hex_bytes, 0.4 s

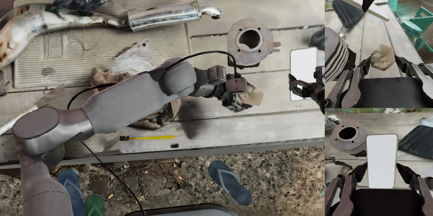R 399 1001 320, -7 76 65, 100 0 10, 81. L 260 1079 279, 74 67 2, 2 0 -100, 64. Camera 1119, 0 98 22, 100 0 0

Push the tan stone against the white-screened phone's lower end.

80080080080080080099674B7E9891800800800C75
